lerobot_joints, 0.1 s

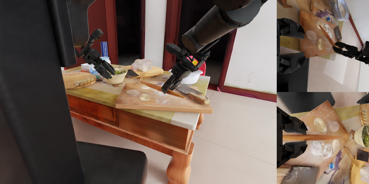R joints 55 -50 -26 -124 -13 26 43, 244 -361 81, 32 42 -85, 80 -60 0, 26. L joints -16 39 -57 -141 13 63 -26, 225 -73 148, 7 -71 -71, -100 -9 -1, 49. Camera -467 -354 363, 90 18 -39, 20 -98 0
{"right_j1.pos": 54.7, "right_j2.pos": -50.4, "right_j3.pos": -26.1, "right_j4.pos": -123.8, "right_j5.pos": -12.9, "right_j6.pos": 25.6, "right_j7.pos": 43.3, "right_grip.pos": 31, "left_j1.pos": -16.4, "left_j2.pos": 38.6, "left_j3.pos": -57.3, "left_j4.pos": -141.4, "left_j5.pos": 12.7, "left_j6.pos": 63.5, "left_j7.pos": -26.3, "left_grip.pos": 59}

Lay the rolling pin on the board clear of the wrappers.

{"right_j1.pos": 52.4, "right_j2.pos": -46.7, "right_j3.pos": -26.1, "right_j4.pos": -125.8, "right_j5.pos": -15.5, "right_j6.pos": 32.9, "right_j7.pos": 38.7, "right_grip.pos": 0, "left_j1.pos": -16.4, "left_j2.pos": 38.6, "left_j3.pos": -57.3, "left_j4.pos": -141.4, "left_j5.pos": 12.7, "left_j6.pos": 63.5, "left_j7.pos": -26.3, "left_grip.pos": 60}
